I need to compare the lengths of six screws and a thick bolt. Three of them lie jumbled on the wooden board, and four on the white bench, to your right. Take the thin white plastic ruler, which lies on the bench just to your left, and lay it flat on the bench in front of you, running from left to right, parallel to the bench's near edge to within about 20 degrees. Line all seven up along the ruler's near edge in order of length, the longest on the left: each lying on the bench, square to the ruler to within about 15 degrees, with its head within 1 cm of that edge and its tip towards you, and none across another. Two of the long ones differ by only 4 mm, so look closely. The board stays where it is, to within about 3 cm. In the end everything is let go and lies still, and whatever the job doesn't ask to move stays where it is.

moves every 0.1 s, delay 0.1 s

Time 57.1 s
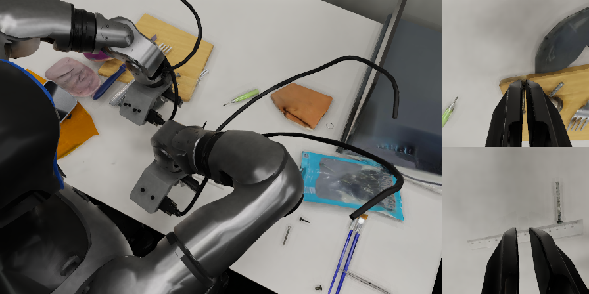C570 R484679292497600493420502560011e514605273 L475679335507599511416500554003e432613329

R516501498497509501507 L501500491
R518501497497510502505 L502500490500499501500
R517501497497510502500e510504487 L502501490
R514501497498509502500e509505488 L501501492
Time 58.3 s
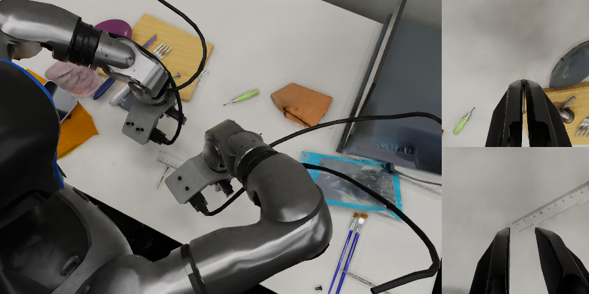C570 R499678290489599490443502582022e521605263 L476679327505599513415498552003e433613328

R517502495498511502500 L501500488
R512502496498508502500 L501501491
R512503496499509502500 L501501491500499500500
R513503495499510502500 L501501490
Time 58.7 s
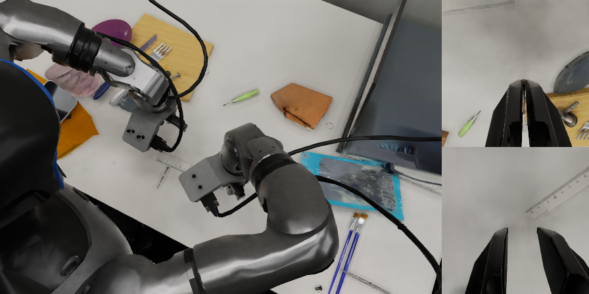C570 R504678289486598490452502588024e522605259 L477679324505599513414498552003e433613328

R517502494499512502500 L500500488
R517502495498512502500 L500500488500499500500
R517502495498512503500 L500500488
R517502494498513503500e504507488 L501501487
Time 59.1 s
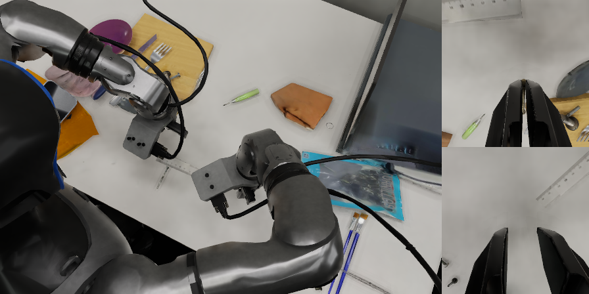C570 R509678288482598491464502593024e523605256 L477679320505599514414497551003e434614328

R518502494499513503500e504507487 L501500487500499500500
R516500497500512502500 L500500487
R516499498500511502500 L500500487
R517500496500512502500 L500501487500499500500
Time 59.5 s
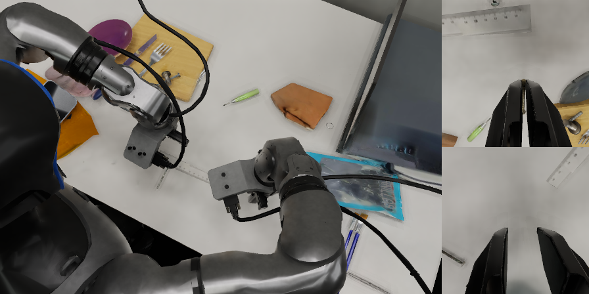C570 R515678286478597493477502597024e525607252 L477679316504599514413497550003e436615328

R517501495500513503500 L500500487
R515501495500512502500 L500500488
R515501495500513502500 L499500488500499499500
R516501495500513503500 L499500487
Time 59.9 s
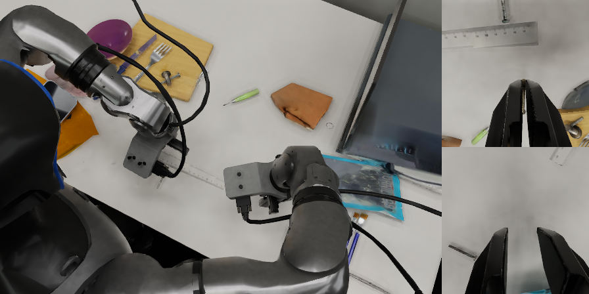C570 R519678284475597496490502600024e525607250 L477679312504599514413497549003e438616327

R518501494500514503500 L499500486501499499500
R515501495500512502500 L500500489
R515500495500512502500 L500501489500499499500
R515501495500513503500 L499502488
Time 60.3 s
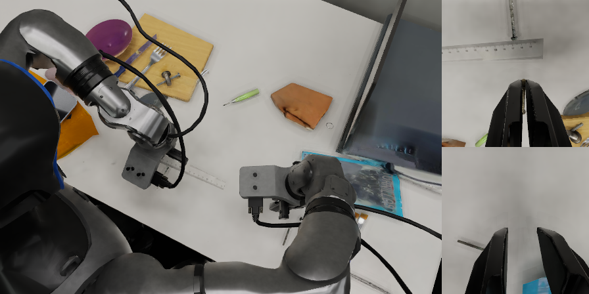C570 R524678282471596500504502600024e525608248 L477679308504599514412496547003e439617327

R518501494500515503500 L500503485
R515501495500512502500 L500502489
R515501495500512501500 L499502490500499499500
R515502494500512502500 L498503490
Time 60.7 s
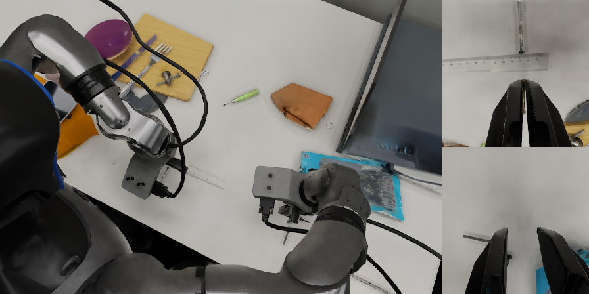C570 R528679281469595504518502598024e526610246 L477680304504599514411497546003e441619326

R516503493501513502500 L498504487
R515502495501512501500 L498504489500499499500
R513502496501511501500 L498504490
R512503495500511501500 L498504491
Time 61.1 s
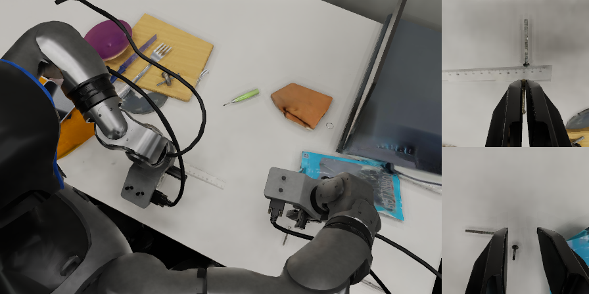C570 R532679279467594509530502595024e526611245 L476681300504599514411497545003e443621325

R512504494500510501500 L498504491
R510504495500509501500 L498504492
R510504495500508501500 L498503492
R508503496500508501500 L498503493500500499500
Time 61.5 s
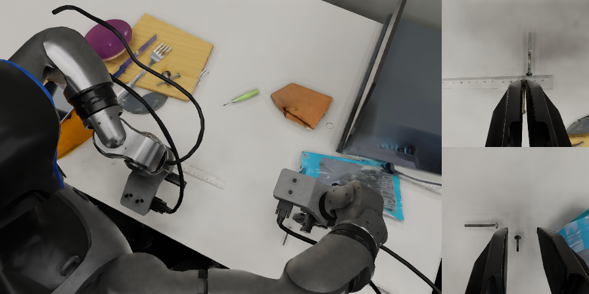C570 R535680278467594512539502592024e526612245 L476682298504599514410497544003e445623324

R507503497500506500500 L498502494
R507503496500506500500 L498502494
R508504495499506500500 L498502494
R507503496500506500500 L498503494499500499500
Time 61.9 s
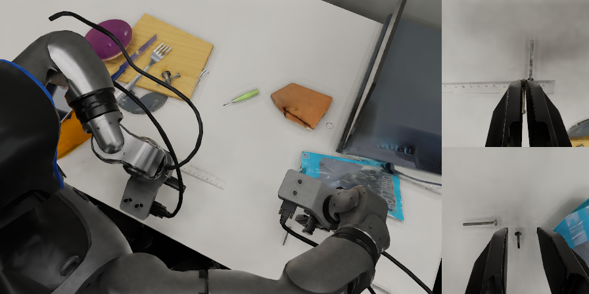C570 R537681277467593515545502589024e526614244 L475682296504599514410498543003e446623323

R507503496500505500500 L498503495e504498498
R506503495500505500500 L499502495e505498498
R507503495500506500500 L498502494
R506503496500505500500 L497502494
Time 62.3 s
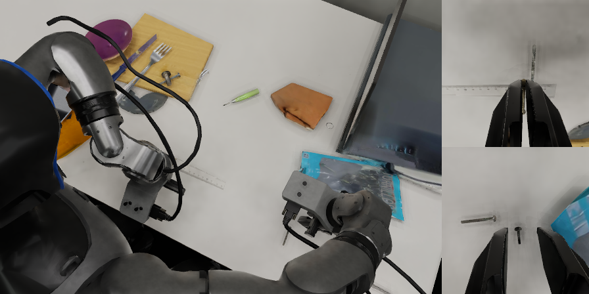C570 R538682277467593517549502587024e525615244 L475683295505599514410498543003e447623322

R507503496499505500500 L498502494
R507503496499505500500 L497502494
R506504496499505500500 L497503494
R506503495500505500500 L498502495
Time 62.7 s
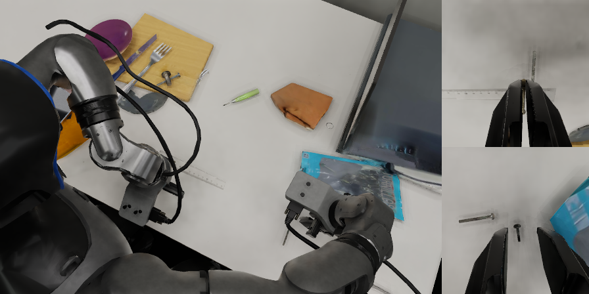C570 R539682277467593518552502585024e525616244 L475683294505599514410498543003e448624322

R506504495500505500500 L499502495
R506503495500505500500 L499502494499500499500
R506502496499504499500 L498502495
R503502496 L498501497
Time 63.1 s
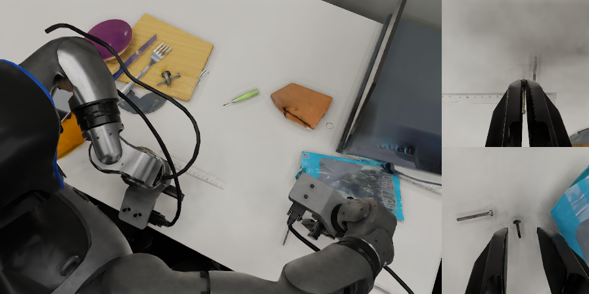C570 R540683276467592520556502583024e525616244 L475684293505599514409499542003e449624321

R503502496 L499501498
R503502496 L499501498
R504501496 L499501498
R504501496 L499501498
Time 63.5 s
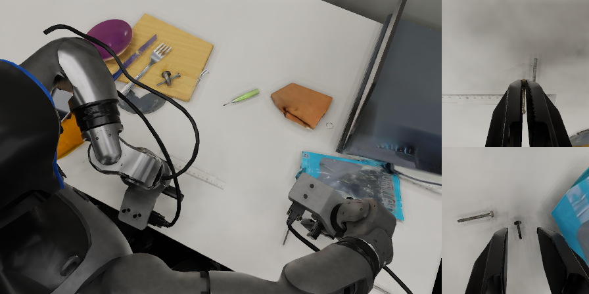C570 R540683276467592520556502583024e525616244 L475684293505599513409499542003e449625321

R504501496 L499501498
R504501496 L499501498
R504501496
R504501496
R504501496
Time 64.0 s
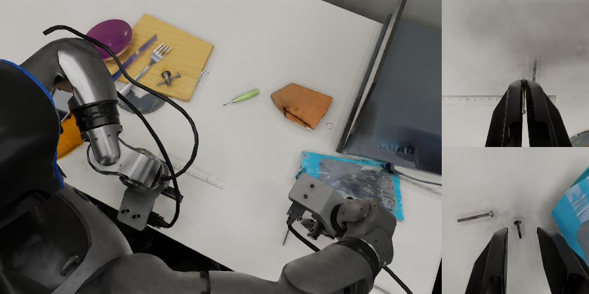C570 R540683276467592520556502583024e525616244 L474684292505599513409499542003e448625321

R504501496
R504501496
R504501496
R504501496
R504501496
R504501496
R504501496
R504501496
R504501496
R504501496
R504501496
R504501496
R504501496
R504501496
R504501496 L501502499
R504501496 L502505497
R504501496 L503507497
R504501496 L504507498
R504501496 L504507500
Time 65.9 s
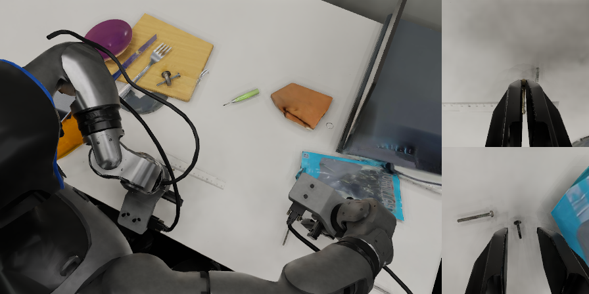C570 R540683276467592520556502583024e525616244 L475685291505599513410499543003e449626320

R504501496 L503508501
R503501496 L502507501
R503501497 L501506501
R502501498 L501505500
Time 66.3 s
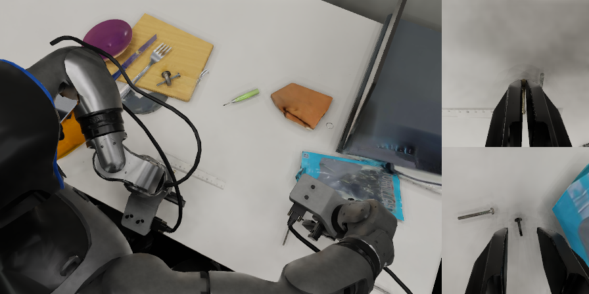C570 R540683275468593520557502582024e525616244 L475688291505599513409499542003e450628319

L501505500
L501505501
L501505501
L500500500
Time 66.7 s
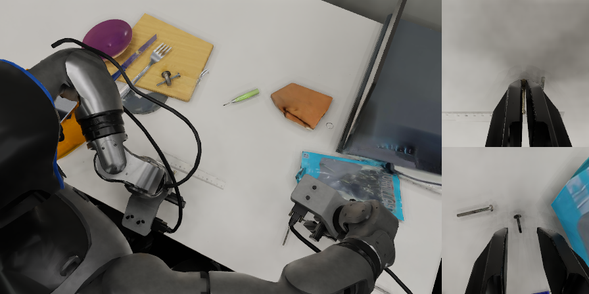C570 R541683275468593520557502582024e525616243 L475689291505599513409499542003e449628319

hold
hold
hold
hold
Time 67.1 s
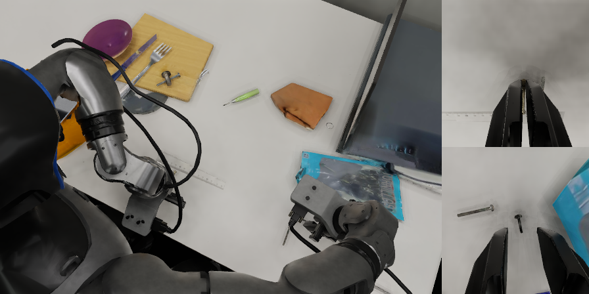C570 R541683275468593520557502582024e525617243 L475689291505599513409499542003e450629319

R499502500500500501494
R499503500500500501494
R499503500501500500494
R500502500
R500502500
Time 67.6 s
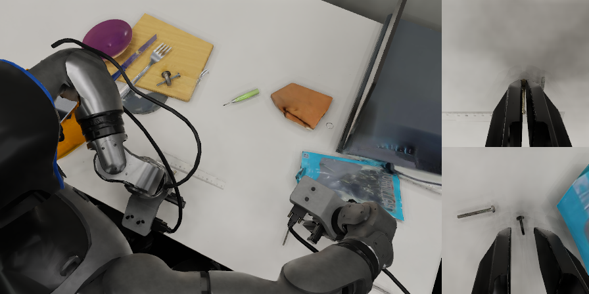C570 R540684275468592520557503582018e525617244 L475689291505599513409499542003e450629319

R500503499
R500503500
R500503500
R500503499500499500500
